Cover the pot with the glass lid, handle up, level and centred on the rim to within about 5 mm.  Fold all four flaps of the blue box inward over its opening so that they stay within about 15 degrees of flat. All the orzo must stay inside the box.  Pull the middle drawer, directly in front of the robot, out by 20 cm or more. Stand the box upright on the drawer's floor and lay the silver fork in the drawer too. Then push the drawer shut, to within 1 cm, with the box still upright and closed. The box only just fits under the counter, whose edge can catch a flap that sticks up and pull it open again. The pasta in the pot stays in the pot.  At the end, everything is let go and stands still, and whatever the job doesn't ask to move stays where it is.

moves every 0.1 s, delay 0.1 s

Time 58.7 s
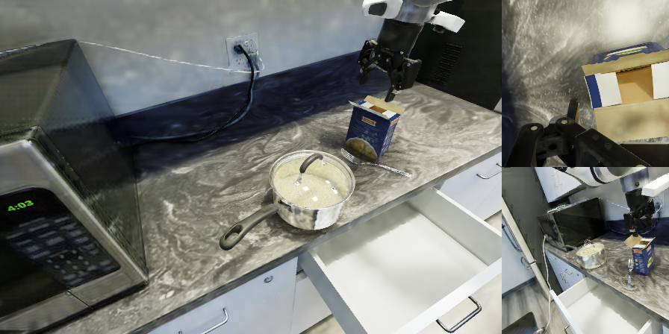C542 R570574393493599510527512405088e621484278

R501495488510556507500
R502496487511557508500
R504495487511557507500
R505494488511557507500
R505493488511556507500
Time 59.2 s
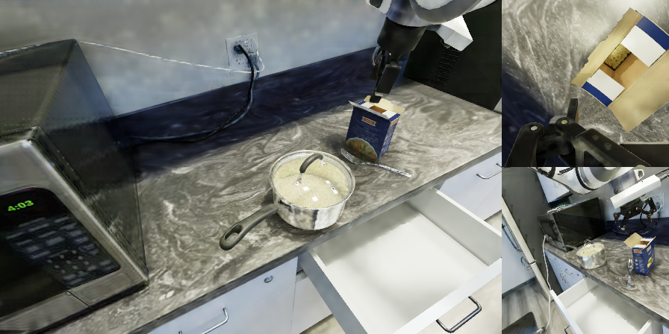C542 R568573390497597524457520412088e619479270

R505493490510546506500
R504494492509536505500
R505495495507523503500
R506496498506513502500
R506496500505506501500
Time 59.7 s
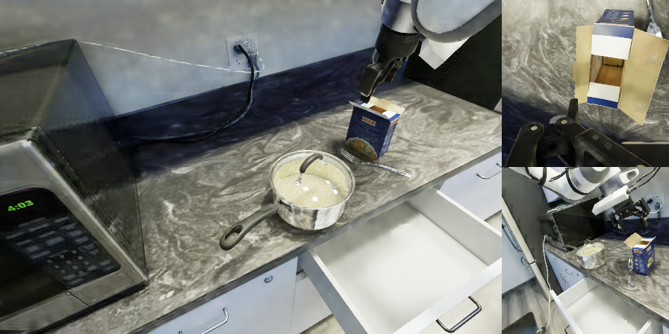C542 R568572388504595530423522440088e618476266

R505497500504503500500
R505497500504502500500
R504497499504501500500
R503497498
R502498497
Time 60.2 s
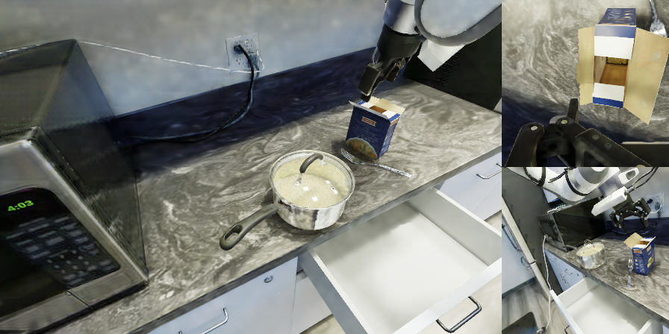C542 R569571388504594533421523443088e618476265

R501498498
hold
hold
R500501502
R499501502
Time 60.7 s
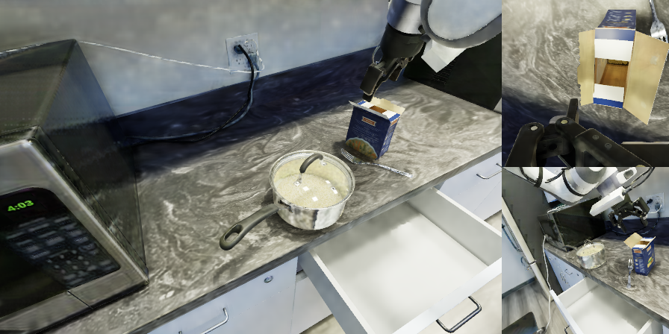C542 R570571387504594534421524443088e617475264

R499501502
R499501502
R499501502
R499501502
R499501502
R498510501497502494500
R497518500494503488500
R497524500492505483500
R497525503492506480500
R502521509494506482500
R507517513495506484500
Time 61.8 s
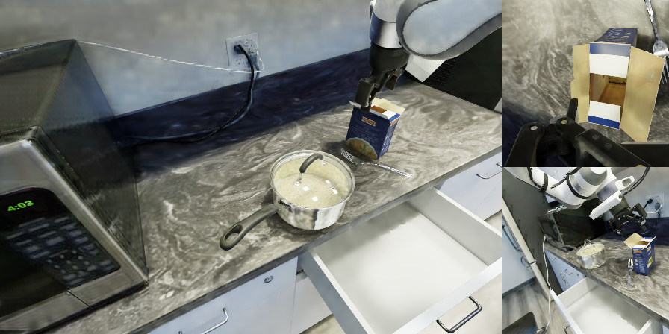C542 R570578385522594527425533443088e613479268

R512509516497505489500
R515502517499504492500
R515495515499503496500
R514491511498502498500
R511492508495502501500
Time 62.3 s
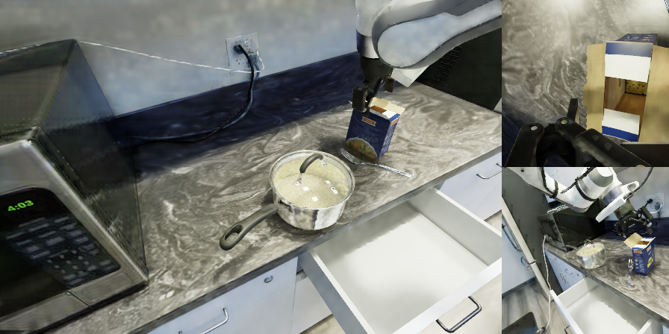C542 R574580391530592525426539446088e609484273

R509494505493501504500
R506504503490500508500
R504513501488499511500
R500520500487499513500
R497523499487499514500
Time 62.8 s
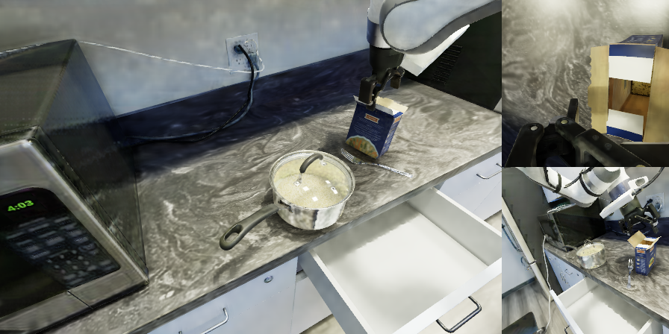C542 R578581392523596518422529445088e612485275

R493520499486498516500
R489517498486498517500
R487510498487498517500
R486505496487498517500
R486501494489498513500
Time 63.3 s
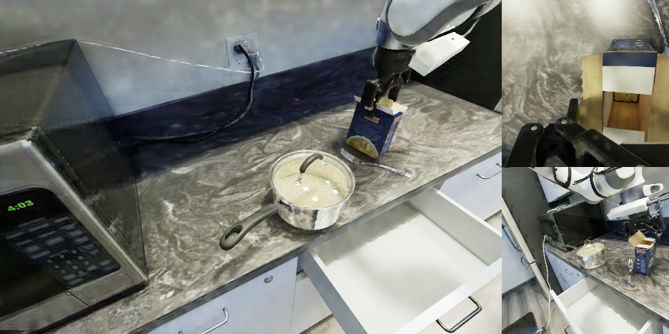C542 R576587391504600504418505443088e615487280

R487498494491498510500
R488498495493498506500
R490498495495498504500
R492498496496497504500
R493499497496498503500
